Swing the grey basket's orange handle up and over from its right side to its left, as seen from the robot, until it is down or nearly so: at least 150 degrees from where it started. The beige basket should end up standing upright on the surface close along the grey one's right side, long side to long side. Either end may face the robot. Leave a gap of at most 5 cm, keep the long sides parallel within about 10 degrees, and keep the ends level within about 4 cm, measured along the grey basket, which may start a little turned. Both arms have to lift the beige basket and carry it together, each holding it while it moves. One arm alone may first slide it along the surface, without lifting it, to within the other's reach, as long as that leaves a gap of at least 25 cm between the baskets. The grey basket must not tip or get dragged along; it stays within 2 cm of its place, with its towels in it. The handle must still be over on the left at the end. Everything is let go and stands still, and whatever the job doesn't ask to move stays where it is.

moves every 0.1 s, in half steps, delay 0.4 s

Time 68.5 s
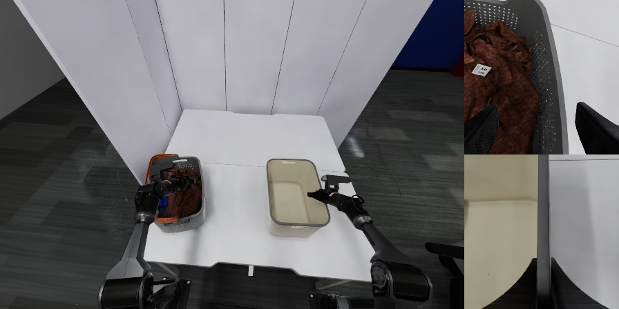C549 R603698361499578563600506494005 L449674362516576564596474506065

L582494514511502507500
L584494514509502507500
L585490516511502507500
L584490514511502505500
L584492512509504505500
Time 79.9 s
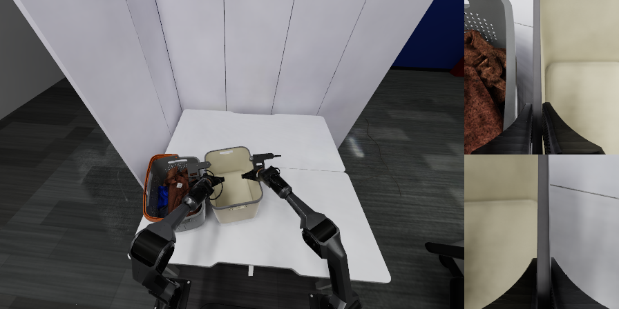C549 R528697388485580558598506517005 L469693380492573568599496516008

R505510505 L503496508
R505510505 L503496506
R504508503 L503494506
R506508503 L503494506
R506508503 L503494506
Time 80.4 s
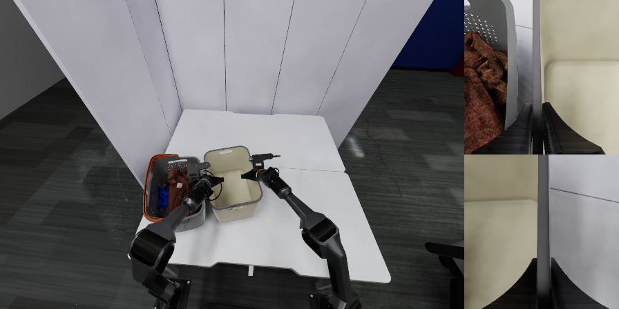C549 R527698389484578560598506518005 L469693380492571570599496516008

R504508503 L502494504
R504506502 L502496504
R504506502 L502496504
R504506502 L502496504
R504506502 L502496502
R504506502 L502496502
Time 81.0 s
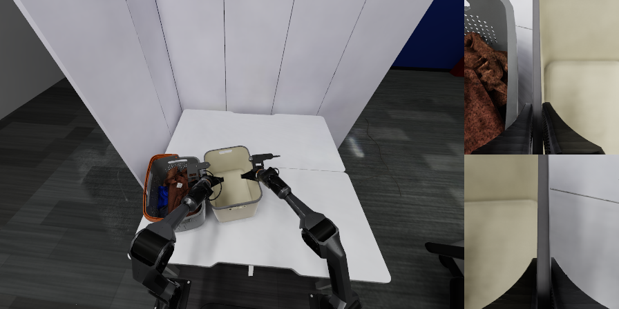C549 R527698389484578560598506518005 L468693381492571570599496516008

R504506502 L502496502
R504504502 L502496502
R504504502
R504504502
R504504502
R504504502
R504504502500500498540 L502498500502500498531
R504504502500500498540 L502498500502500500531
R502502498500500500535 L496498500500496498522
R501498494496502502515 L486500500500492498500
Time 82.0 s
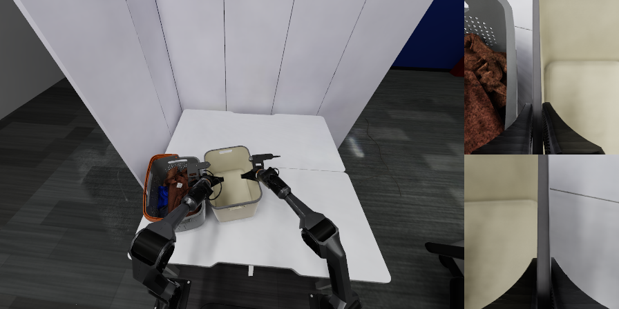C549 R527698389485578561598506517005 L469693381492571570599496515008

R501500492 L484502500500492498500
R501500492 L484502498498492498500
R501498492 L488502497498494498500
R501498494 L490502497
R503466490 L495470493
